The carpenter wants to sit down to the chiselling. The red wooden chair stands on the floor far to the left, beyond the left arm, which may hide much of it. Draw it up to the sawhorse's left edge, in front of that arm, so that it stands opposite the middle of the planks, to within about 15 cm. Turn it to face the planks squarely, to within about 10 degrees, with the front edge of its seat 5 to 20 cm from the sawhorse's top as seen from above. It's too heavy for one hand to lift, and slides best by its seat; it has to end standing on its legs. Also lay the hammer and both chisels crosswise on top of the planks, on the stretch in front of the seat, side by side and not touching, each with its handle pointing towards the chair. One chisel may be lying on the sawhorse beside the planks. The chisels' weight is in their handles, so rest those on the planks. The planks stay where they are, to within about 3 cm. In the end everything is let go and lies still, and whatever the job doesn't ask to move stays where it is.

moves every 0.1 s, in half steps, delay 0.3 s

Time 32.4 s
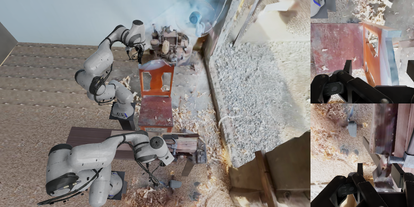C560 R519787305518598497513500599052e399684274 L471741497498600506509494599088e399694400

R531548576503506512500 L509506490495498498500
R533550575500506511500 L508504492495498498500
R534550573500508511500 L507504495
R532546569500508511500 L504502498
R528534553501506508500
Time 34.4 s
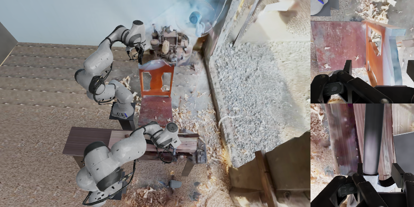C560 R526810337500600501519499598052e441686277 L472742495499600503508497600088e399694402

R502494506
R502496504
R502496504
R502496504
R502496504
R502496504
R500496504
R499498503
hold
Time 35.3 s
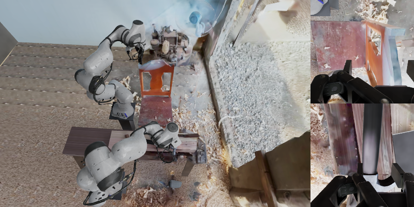C560 R527810337500600501519499598052e442686277 L472742495499600503508497600088e399694402

hold
hold
hold
R486524497
R477542497
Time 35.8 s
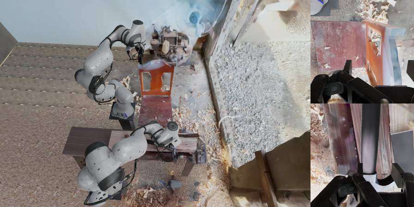C560 R527809338500600500520500598052e442686278 L472742495499600503508497600088e399694402

R468556496
R468558496
R479552496
R488544497
R494536496
R498532496
R498528496
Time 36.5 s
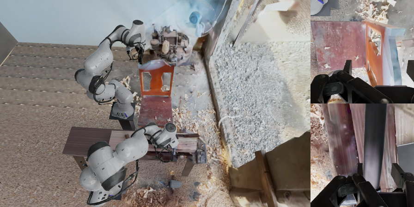C560 R523818338498600499520501598052e445687278 L472742495499600503508497600088e399694402

R500526496
R500524496
R499522494
R499520494
R498514494502500495460
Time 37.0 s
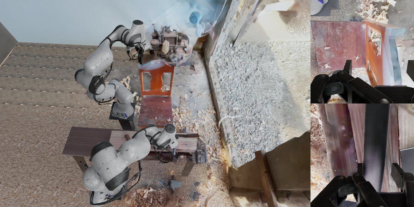C560 R522822338498600499520501598052e449688278 L472742495499600503508497600088e399694402

R498510494502500495460
R498506494502500495460
R497506493502500495461
R496508491501500497470
R496508491501500497471
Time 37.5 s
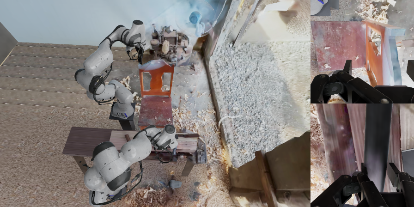C560 R523824338498600499520501598036e450689278 L472742495499600503508497600088e399694402

R496508491501500497471
R496508491501500497471
R496508491
R496508491
R496508491
R496508491
R496508491
R496508491
R496508491
R496508491
R496508491
R496508491
R496508491
R496508491
R496472491501504497490
R496438491501508497490
R486416493501518497490
R478396494500526496490
R463400501499536494490
R445414509499546494490
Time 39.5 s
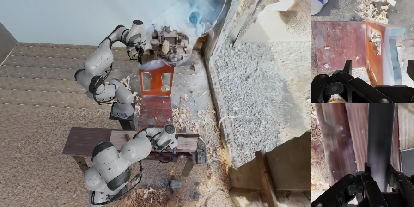C560 R522823338498600500522500598030e449688278 L472742495499600503508497600088e399694402

R430434511500552496490
R423448509498556496490
R424456505498556496490
R425456504500558496490
R426460506500558496490
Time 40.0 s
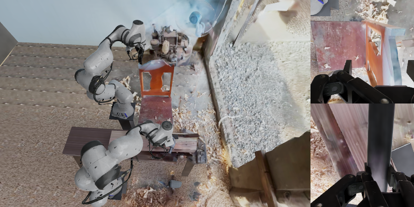C560 R516813340498600500545501589030e437685279 L472742495499600503508497600088e399694402

R428462505500558496490
R427466508499558494490
R427470508499558494490
R427474508499558494490
R429478507501558493490
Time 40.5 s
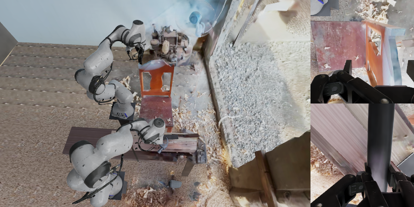C560 R503810343497600500573502568030e426683279 L472742495499600503508497600088e399694402

R430482509501560493490
R430486509501560493490
R434490509501560493490
R437494510501558493490
R457514506503554492490
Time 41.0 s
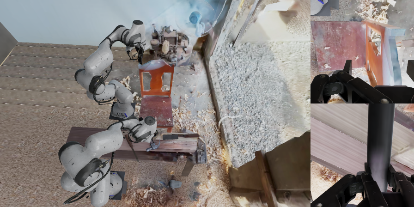C560 R489810346497600499593503537030e415683280 L472742495499600503508497600088e399694402

R477528503503546492490
R494534502505536491490
R507532501506524493490
R513530505507514495490
R517518508505508496490
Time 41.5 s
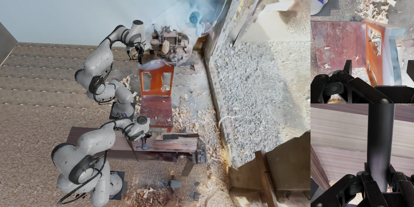C560 R477815348498600498600502506030e409683280 L472742495499600503508497600088e399694402

R517514510505506496490
R519510509505504496490
R519504509504502494490
R518504507504502494490
R518504505504500494490
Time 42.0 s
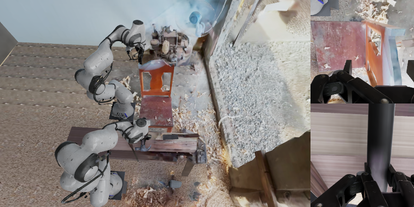C560 R476821347498600498600502498030e413683282 L472742495499600503508497600088e399694402

R518504505504500494490
R518506505501500493490
R518504505501502493490
R518506505502502495490
R515504504505502496490
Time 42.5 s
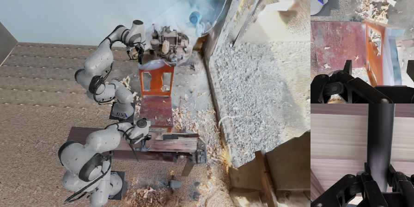C560 R476824348497600499600503498030e416683283 L472742495499600503508497600088e399694402

R515504504
R515504504
R514504503
R514504503
R512504503
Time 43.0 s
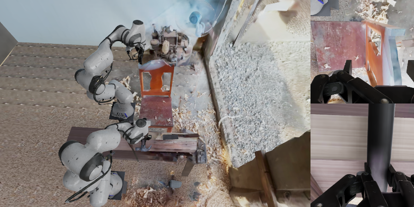C560 R477824348499600498600501498030e417683283 L472742495499600503508497600088e399694402

R512504503
R512504503
R512504503
R512504503
R512504502
R509504500
R506504499
R504504498
R504504498
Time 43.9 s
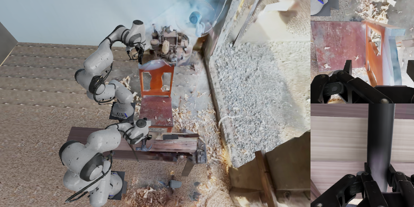C560 R478824348500600499600500497030e417683283 L472742495499600503508497600088e399694402

R502502499500500500521
R502500499500500500521
R502496499500500500521
R502494499500500500514
R502456499500498500505
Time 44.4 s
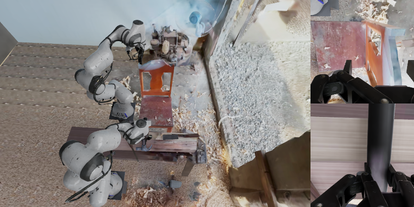C560 R478824348500600500600500497033e417683283 L472742495499600503508497600088e399694402

R504420500
R525404502500484500500
R545396504501470497500
R561412506501458497508
R570428505501452502508
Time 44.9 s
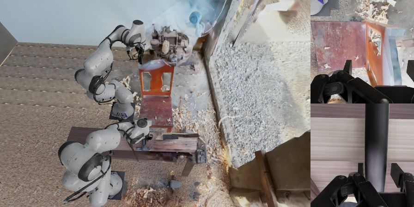C560 R479821348499600500600501497050e416683283 L472742495499600503508497600088e399694402

R554452503500460504506
R562464502498458505500
R570470505496454506500
R554478505497462508500
R563480510500460509505
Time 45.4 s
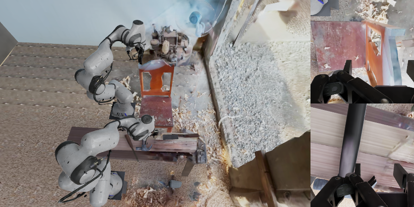C560 R491808350503600501598497518058e412683281 L472742495499600503508497600088e399694402

R572482510500454509505
R558486508499462507500
R567490508499460507500
R574494509499456507500
R560494507497462508500
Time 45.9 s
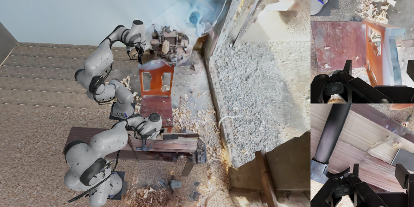C560 R504804350503600501591497541063e423683281 L472742495499600503508497600088e399694402

R569498507497460508500
R576500509497454508500
R562498508498462505500
R570500507499460507500
R577502506498454505500
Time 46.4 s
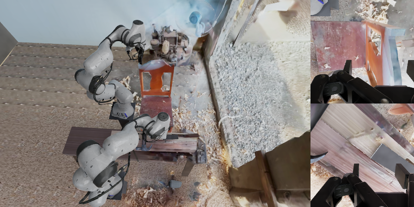C560 R517804352503600501580497560063e436685280 L472742495499600503508497600088e399694402

R563500505496462506500
R570500507496458506500
R578502508496454506500
R564500507498462505500
R571502508498460505500
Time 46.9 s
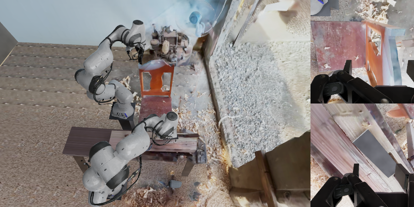C560 R530804353503600501564497577063e449689279 L472742495499600503508497600088e399694402

R578504508496454506500
R563502505496460506500
R571506508496458506500
R576510510496454506500
R563508510495462504500
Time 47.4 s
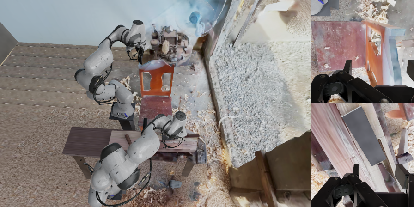C560 R543805354502600502544498590063e460694278 L472742495499600503508497600088e399694402

R566512511495460504500
R564514512495460504500
R561514511495460504500
R543510510495470504500
R538510507495474504500
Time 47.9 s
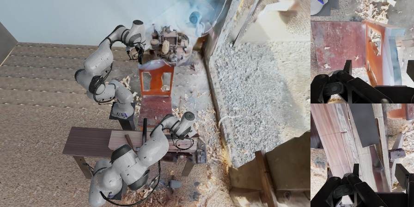C560 R556807355502600502523498597063e470702278 L472742495499600503508497600088e399694402

R533508505494476502500
R530506504494476502500
R526504504494478502500
R523504503494480502500
R520504502494482502500
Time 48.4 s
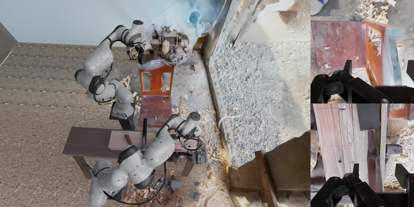C560 R565809356501600503508497600063e477708279 L472742495499600503508497600088e399694402

R520504500494482502500
R518504501493484503500
R515502500493484503500
R509500500494488501500
R504498500494490501500
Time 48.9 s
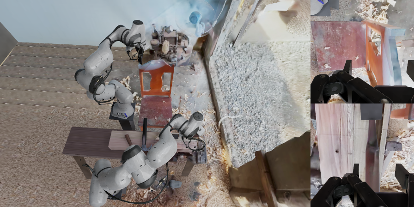C560 R569810357501600503500497600063e480712280 L472742495499600503508497600088e399694402

R499498498494492501500
R499498498494492501500
R498498496494492501500
R498498496494492502500
R498498496494492502500
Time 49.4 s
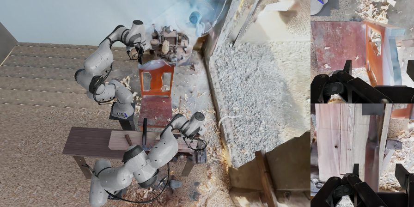C560 R571811357501600503497497600063e481714281 L472742495499600503508497600088e399694402

R497498497494492502500
R497498497494494502500
R497498497494494502500
R497496497494494502500
R497496497494494502500
R497496497494494502500
R495498498494494502500
R495498498494494502500
R496498500494494502500
R496498500494494502500
R497498499496494502500
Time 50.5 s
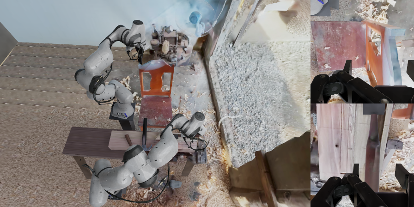C560 R571811357500600502497498600063e482714281 L472742495499600503508497600088e399694402

R497498499496496502500
hold
hold
hold
hold
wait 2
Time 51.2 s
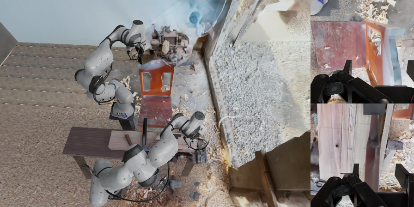C560 R571811357500600501496499600063e481714282 L472742495499600503508497600088e399694402

hold
hold
hold
hold
hold
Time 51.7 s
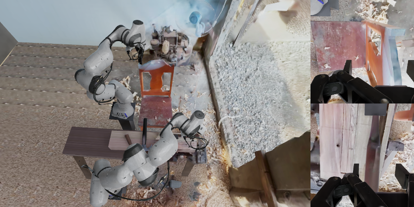C560 R571810357500600500494500600063e481714283 L472742495499600503508497600088e399694402

hold
hold
hold
hold
R500526500
R500546500
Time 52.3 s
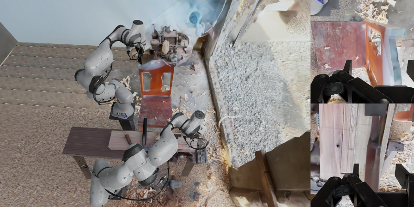C560 R571811357500600500494500600063e482715283 L472742495499600503508497600088e399694402

R500562500
R502560504
R502554506
R502544504
R503536503499498494500
R503528501499498494500
R503526501499498494500
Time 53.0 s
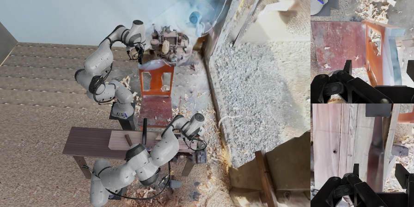C560 R570819357497600500495500600063e484718283 L472742495499600503508497600088e399694402

R502524499499498494500
R504524498499498494500
R504522498499498492500
R504522498499498492500
R502516499497498493460
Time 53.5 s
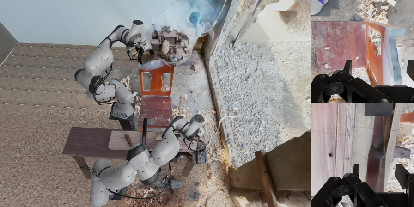C560 R570824357497600501495499600063e485720284 L472742495499600503508497600088e399694402

R501512497497498493460
R502508499498498494460
R502506499499498494460
R502508499499500494460
R500510500499500494468
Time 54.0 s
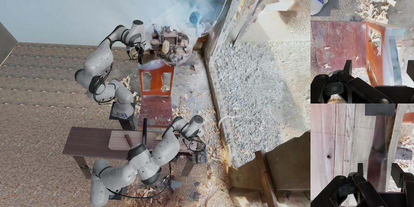C560 R570826357497600501495499600046e485720284 L472742495499600503508497600088e399694402

R500510500499500494470
R500510500499500494470
R500510500499500494470
R500510500499500494490
R500510500499500494490
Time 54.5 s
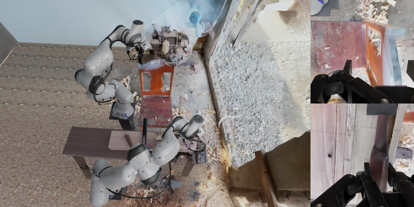C560 R570825357497600500495499600031e485720284 L472742495499600503508497600088e399694402

R500510500499500494490
R500510500499500494490
R500510500499500494490
R500510500499500494490
R500510500499500494490
R500510500499500494490
R500510500499500494490
R500510500499500494490
R500510500499500494490
R500510500499500494490
R500474500499496494490
R500440500499492494490
R493416499499486494490
R485396496499480494490
R464404492499468498490
R443422485498458501490
R428444481498450501490
R418460477498448501490
R415466476498446501490
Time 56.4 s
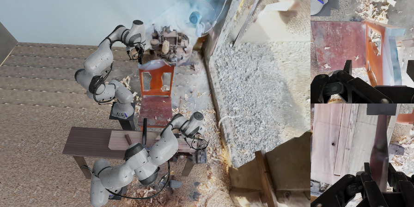C560 R570815358500600501483499598031e482715283 L472742495499600503508497600088e399694402

R415468476499446498490
R418468477501444497490
R418468477501444497490
R418472477500444496490
R420474476502444495490
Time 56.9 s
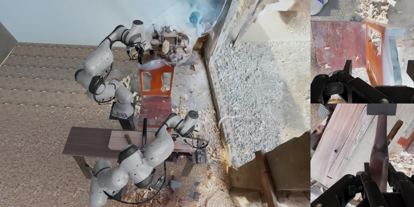C560 R559810357498600500451499587031e476707279 L472742495499600503508497600088e399694402

R418480477502444495490
R420482476502446495490
R420486476499446494490
R420488476499446494490
R421492478499444494490
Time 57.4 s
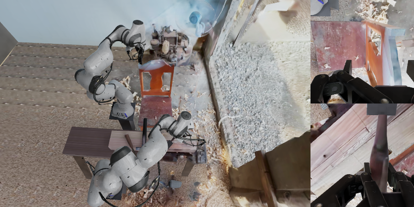C560 R546809355497600500424497565031e469700276 L472742495499600503508497600088e399694402

R422492477501444493490
R427496477500444491490
R429498476500444491490
R447518477499450492490
R465534480499458492490
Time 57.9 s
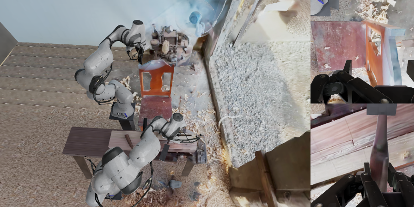C560 R532810353496600501406496534031e461694273 L472742495499600503508497600088e399694402

R483536486500466491490
R496534491500478491490
R507530495500486491490
R511518500501492493490
R509516507501494493490
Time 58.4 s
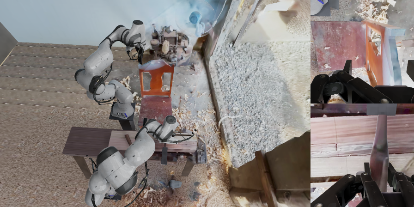C560 R522816351496600500400496508031e457692273 L472742495499600503508497600088e399694402

R508514509501496493490
R508508509501496493490
R508506509501498493490
R508506509501500493490
R508506509500500491490
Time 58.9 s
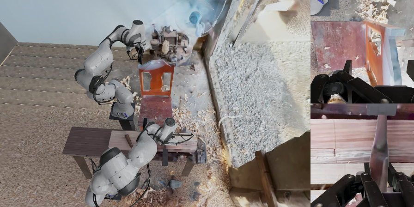C560 R522822349496600499400496504031e460693272 L472742495499600503508497600088e399694402

R508506509500500491490
R507504510500500491490
R507506510501500493490
R507506510501502493490
R507506510501502493490
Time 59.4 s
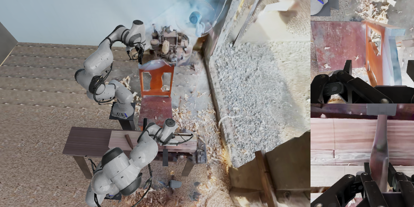C560 R523824349497600499400497502031e461694273 L472742495499600503508497600088e399694402

R507506510501502493490
R507506510502502495490
R507506510502502495490
R507506510502502495490
R507506510502502495490
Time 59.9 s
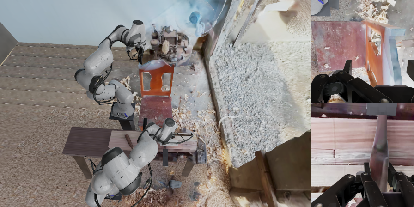C560 R523824349497600499400497502031e461694273 L472742495499600503508497600088e399694402

R507506510502502495490
R505502507502502495527
R502500506502502495527
R502496506502502495527
R502494504502500495520
R498456505502500495511
R495420504
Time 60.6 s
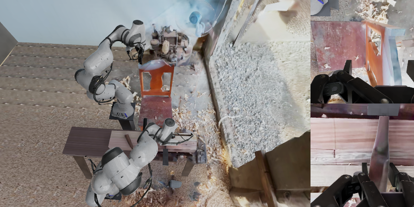C560 R523824349497600499400497503042e461694273 L472742495499600503508497600088e399694402

R468400501502494495500
R441390491499486494500
R417408479494480492500
R402432466489478490500
R409454456486480487500
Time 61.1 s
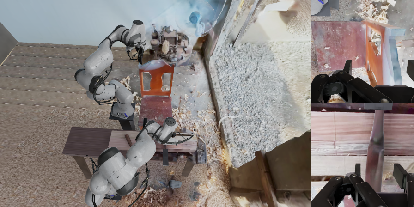C560 R521816352496600504400496502058e455691273 L472742495499600503508497600088e399694402

R411468451486482487505
R412476453487482486505
R421480458490482487500
R420486461490482487500
R415492465491482489500
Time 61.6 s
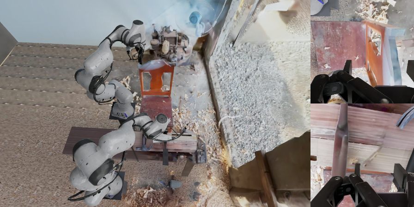C560 R505805353494600505401495489061e427684282 L472742495499600503508497600088e399694402

R418496466493482490500
R414500467494482492500
R411502466495482493500
R414502467495484493500
R412502468497482493500
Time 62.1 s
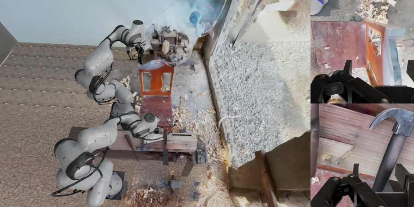C560 R488804351497600502403497478063e405685285 L472742495499600503508497600088e399694402

R410502469497482493500
R417502469497482493500
R415506469497482493500
R417508469497484493500
R424510470498484494500
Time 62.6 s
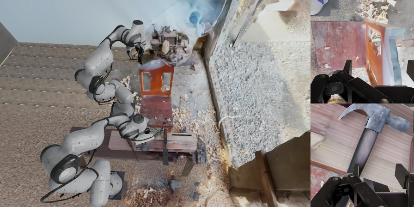C560 R471805349497600502406498466063e390688280 L472742495499600503508497600088e399694402

R448508470498490494500
R458508473498490494500
R465508474498492494500
R466510478498492496500
R469508479498494496500
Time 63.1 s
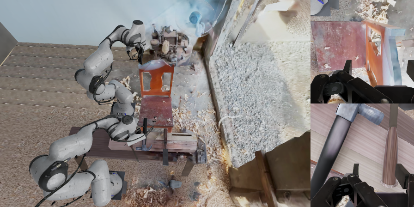C560 R456806348498600501410499457063e379692271 L472742495499600503508497600088e399694402

R476508480498494496500
R480506480
R483506481
R485506480497496497500
R485506480
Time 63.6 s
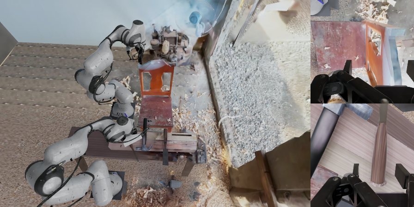C560 R449807347499600501412499452063e375694266 L472742495499600503508497600088e399694402

R488506481e466524491
R493506483e467522495
R499506483
R504506483
R504508483
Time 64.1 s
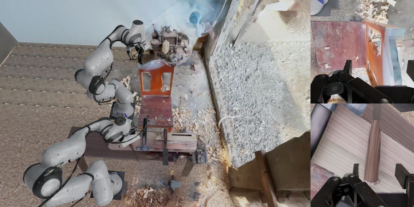C560 R446808346498600501413499451063e374695264 L472742495499600503508497600088e399694402

R504508483
R504508485
R504508485
R504508485
R504534483498504494500
R505556482498506494500
R510568483498508494500
R514564487498508494500
